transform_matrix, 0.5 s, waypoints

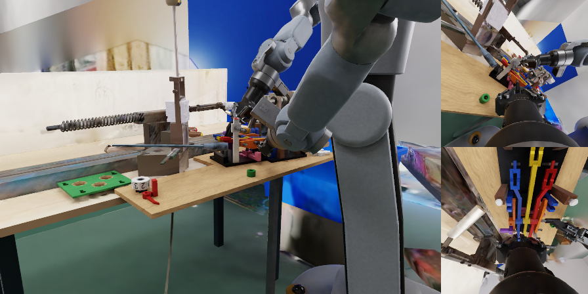R 364 24 85, 34 51 -79, -82 57 1, 9. L 243 39 78, 52 -77 -36, -39 -60 70, 15. Camera -71 926 307, 44 -86 -25, -89 -45 0
right matrix: -0.450 -0.825 0.343 0.364 -0.646 0.565 0.513 0.024 -0.617 0.010 -0.787 0.085; gripper: 0.009
left matrix: 0.759 -0.388 0.523 0.243 0.227 -0.596 -0.770 0.039 0.611 0.703 -0.364 0.078; gripper: 0.015

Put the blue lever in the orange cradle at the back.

right matrix: -0.449 -0.825 0.344 0.364 -0.646 0.566 0.513 0.024 -0.617 0.008 -0.787 0.085; gripper: 0.024
left matrix: 0.758 -0.387 0.525 0.247 0.228 -0.596 -0.770 0.036 0.611 0.703 -0.364 0.078; gripper: 0.000
